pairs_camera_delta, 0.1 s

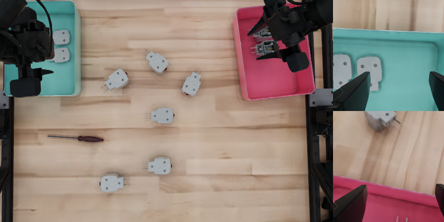R 217 -158 580, -59 24 77, -33 -94 4, 58. L -285 -121 578, 24 1 97, 7 100 -3, 50. Camera 700, 2 -4 -100

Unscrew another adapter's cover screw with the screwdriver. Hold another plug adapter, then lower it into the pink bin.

R: position x=-66 y=+19 z=+0 rotation rx=-1.9 ry=-5.5 rz=-12.4 grip=+11 | L: position x=+22 y=+59 z=+1 rotation rx=-0.6 ry=-4.1 rz=+2.5 grip=-7
